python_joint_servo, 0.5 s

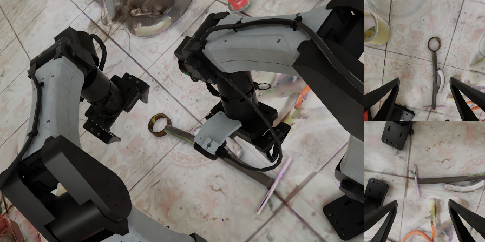R joints 28 76 58 -72 -17 -88, 162 -25 124, -14 26 -96, 90 43 -1, 97. L joints -4 93 88 -71 -9 -32, 340 170 188, 23 14 -96, 50 -87 -1, 97. Camera -215 -79 702, 66 20 -73, -30 -82 -49
right.servo_j([0.481, 1.330, 1.011, -1.253, -0.296, -1.530])
right.gripper.move(0.097)
left.servo_j([-0.068, 1.630, 1.527, -1.242, -0.160, -0.566])
left.gripper.move(0.097)

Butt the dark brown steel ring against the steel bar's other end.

finish()
